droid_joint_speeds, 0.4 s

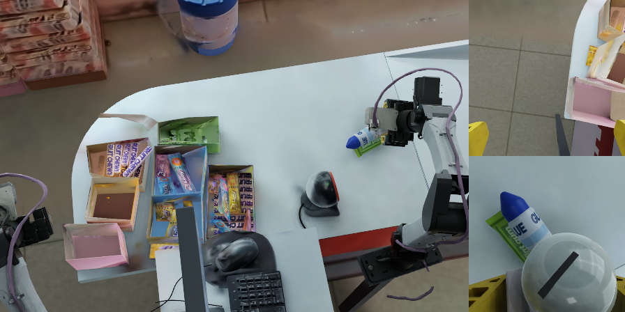R joints -22 84 61 -44 -20 -90, 326 -473 127, 46 18 -87, 86 -35 38, 64. L joints 13 76 97 -83 5 12, 273 450 309, 48 2 -88, 0 -100 -2, 94. Camera -209 122 1504, 38 -12 -92, -31 -95 0

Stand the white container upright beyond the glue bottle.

[-0.23, 0.36, 0.22, 0.34, -0.77, 0.63, 0.76, 0.00, 0.00, 0.00, 0.00, 0.00, 0.00, 0.00]
